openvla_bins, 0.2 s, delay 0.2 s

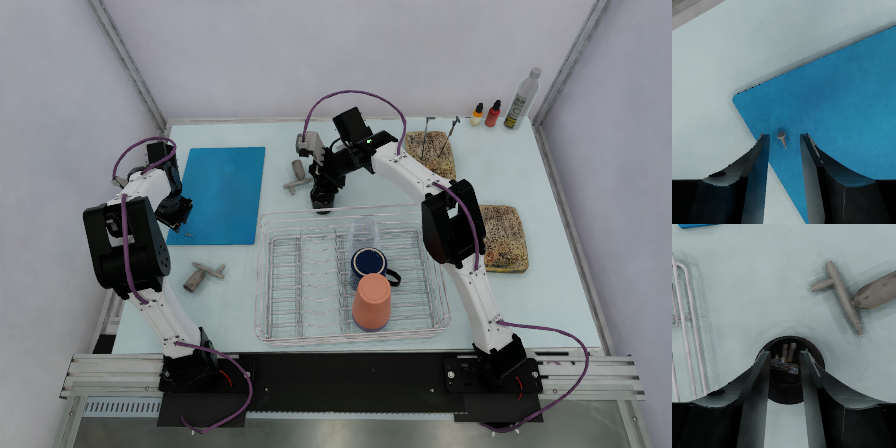R -51 -95 1058, -78 27 57, 9 -84 53, 22. L -406 -1 1065, -39 31 86, 41 -78 47, 24. Camera 952, -3 -51 -86

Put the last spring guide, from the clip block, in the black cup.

128 131 132 128 128 128 0 128 128 128 128 128 128 101
